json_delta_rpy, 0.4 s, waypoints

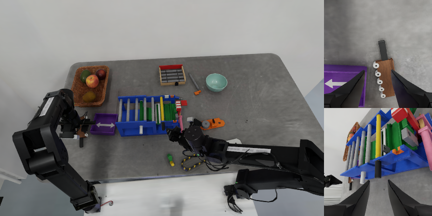R 236 -34 143, 69 54 -47, 0 -65 -76, 28. L 301 380 93, -1 8 -100, 4 100 8, 40. Camera -134 23 865, 57 -4 -82, -8 -100 -1

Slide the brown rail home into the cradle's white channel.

{"right": {"position": {"x": 0.0, "y": 0.0, "z": 0.1}, "rotation": {"roll": -0.1, "pitch": 0.1, "yaw": 0.0}, "grip": 0.32}, "left": {"position": {"x": -12.2, "y": 7.6, "z": -8.9}, "rotation": {"roll": -0.9, "pitch": -0.1, "yaw": 7.1}}}
